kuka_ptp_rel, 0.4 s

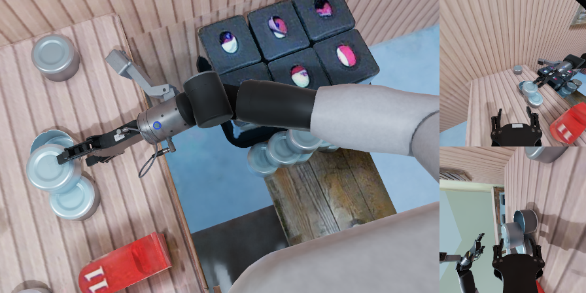R joints 42 7 -76 -63 123 32 -3, 366 249 76, -1 93 -38, 1 -38 -93, 70. L joints 44 16 -59 -120 -13 25 -68, 262 435 185, 77 -28 -57, -36 -93 -3, 70. Camera 128 73 862, 22 -8 -97, -32 -95 0

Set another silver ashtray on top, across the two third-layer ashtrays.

R: PTP_REL {A1 0.17, A2 -1.97, A3 -0.16, A4 1.69, A5 -0.18, A6 -0.33, A7 -0.03}
R: GRIP(70.3)
